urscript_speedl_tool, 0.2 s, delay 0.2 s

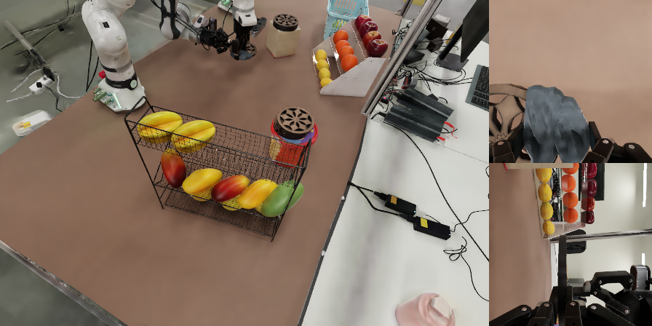R -11 734 1236, 91 1 -41, 1 -100 0, 10. L 27 727 1150, 0 100 -1, -41 -1 -91, 75. Camera 871, 5 81 58, 100 -6 0

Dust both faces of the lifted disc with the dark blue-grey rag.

speedl(in_tool([0.000, 0.000, 0.000, 0.00, 0.00, 0.00]), a=5) # right
rq_move(254) # right
speedl(in_tool([0.002, -0.153, 0.001, 0.00, 0.01, 0.00]), a=5) # left
rq_move(151) # left
